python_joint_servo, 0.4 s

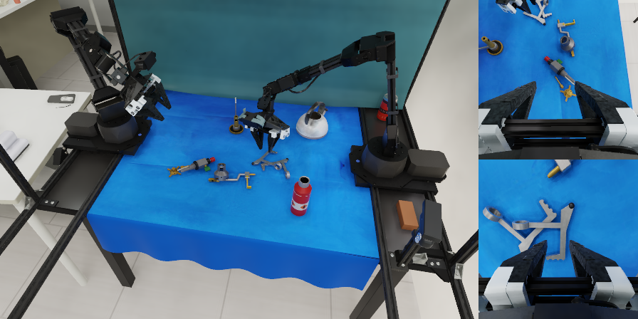R joints -9 17 16 20 60 -83, -3 -75 49, -31 1 -95, 43 90 -13, 33. L joints -44 -46 53 38 52 -58, -87 232 232, -1 -72 -70, -100 2 -1, 55. Camera -819 -128 792, 70 13 -70, 17 -99 -1
right.servo_j([-0.155, 0.289, 0.282, 0.349, 1.040, -1.443])
right.gripper.move(0.033)
left.servo_j([-0.765, -0.797, 0.933, 0.660, 0.902, -1.006])
left.gripper.move(0.055)

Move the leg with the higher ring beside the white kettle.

right.servo_j([-0.170, 0.274, 0.282, 0.368, 1.041, -1.461])
right.gripper.move(0.032)
